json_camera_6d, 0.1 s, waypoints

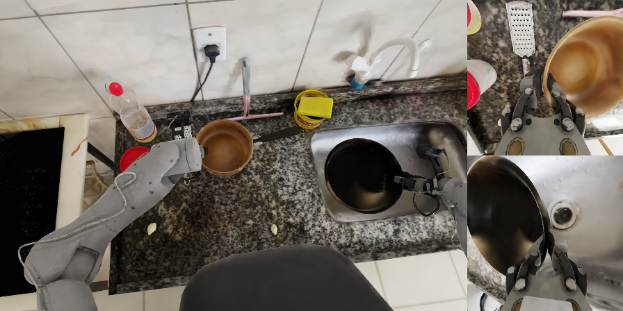R 548 79 945, -33 -14 93, 93 13 35, 6. L -114 -12 875, 5 -7 100, 98 -17 -6, 5. Camera 908, 0 -37 -93
{"right": {"position": [0.548, 0.079, 0.945], "rotation": [0.170, -0.981, -0.091, 0.928, 0.128, 0.350], "gripper": 0.006}, "left": {"position": [-0.114, -0.012, 0.875], "rotation": [-0.174, -0.983, -0.059, 0.984, -0.170, -0.059], "gripper": 0.005}}

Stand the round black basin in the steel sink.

{"right": {"position": [0.545, 0.096, 0.982], "rotation": [0.175, -0.981, -0.084, 0.925, 0.135, 0.354], "gripper": 0.000}, "left": {"position": [-0.110, -0.013, 0.898], "rotation": [-0.185, -0.981, -0.061, 0.982, -0.182, -0.050], "gripper": 0.000}}
